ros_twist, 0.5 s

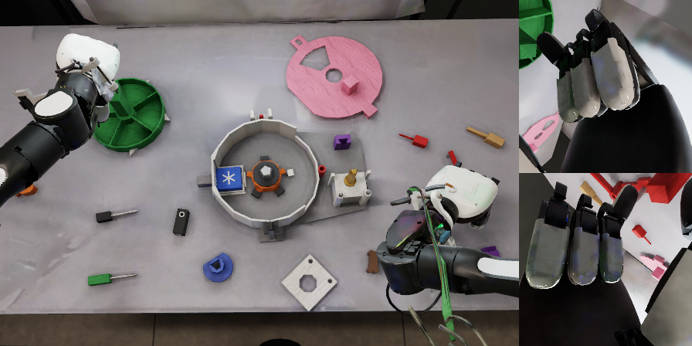R 358 -299 38, 22 1 -98, -66 73 -14, 40, tips 33 102 73, 36 39 80, 25 72 2, 41 69 -11, 56 66 -23. L 552 318 108, -1 -16 -99, 100 2 -1, 35, tips 28 -104 74, 32 -47 81, 11 -76 7, 25 -76 -5, 41 -76 -18. Camera 149 -4 856, 33 4 -94, 1 -100 -3

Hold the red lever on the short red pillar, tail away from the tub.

right_twist: {linear: {x: 0.006, y: 0.000, z: -0.024}, angular: {x: 0.00, y: 0.00, z: 0.00}}
right_gripper: {position: 0.037}
right_thumb: {thumb_x: 0.000, thumb_y: 0.000, thumb_z: 0.000}
right_index: {index_x: 0.000, index_y: 0.000, index_z: 0.000}
right_middle: {middle_x: 0.000, middle_y: 0.000, middle_z: 0.000}
right_ring: {ring_x: 0.000, ring_y: 0.000, ring_z: 0.000}
right_little: {little_x: 0.000, little_y: 0.000, little_z: 0.000}
left_twist: {linear: {x: 0.000, y: 0.000, z: 0.000}, angular: {x: 0.00, y: 0.00, z: 0.00}}
left_gripper: {position: 0.042}
left_thumb: {thumb_x: 0.000, thumb_y: 0.000, thumb_z: 0.000}
left_index: {index_x: 0.000, index_y: 0.000, index_z: 0.000}
left_middle: {middle_x: 0.000, middle_y: 0.000, middle_z: 0.000}
left_ring: {ring_x: 0.000, ring_y: 0.000, ring_z: 0.000}
left_little: {little_x: 0.000, little_y: 0.000, little_z: 0.000}
